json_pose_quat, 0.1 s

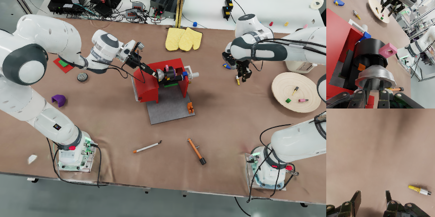R 401 -368 198, -22 -27 -94, 90 32 -30, 42. L 335 108 246, -24 -84 -48, -65 -23 73, 16. Camera -283 28 1110, 44 3 -90, 9 -100 1
{"right": {"position": [0.401, -0.368, 0.198], "rotation": [0.014, -0.554, -0.813, 0.177], "gripper": 0.042}, "left": {"position": [0.335, 0.108, 0.246], "rotation": [0.502, 0.781, -0.364, 0.077], "gripper": 0.016}}

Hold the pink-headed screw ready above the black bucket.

{"right": {"position": [0.395, -0.407, 0.192], "rotation": [0.025, -0.549, -0.819, 0.165]}, "left": {"position": [0.347, 0.092, 0.235], "rotation": [0.491, 0.784, -0.370, 0.084], "gripper": 0.000}}
